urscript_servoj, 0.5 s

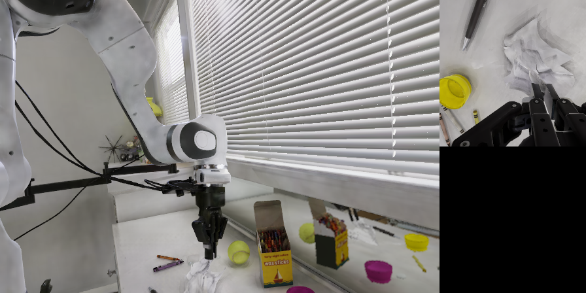R joints -3 8 28 -140 -13 135 82, 400 164 86, -14 -17 -98, 71 67 -22, 11. Camera 259 -530 391, 26 96 -6, 96 -27 -9
servoj([-0.0589, 0.1319, 0.4811, -2.4420, -0.2354, 2.3546, 1.4300])
rq_move(223)

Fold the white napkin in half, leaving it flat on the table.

servoj([-0.0456, 0.2068, 0.4775, -2.3800, -0.2684, 2.3085, 1.4680])
rq_move(253)
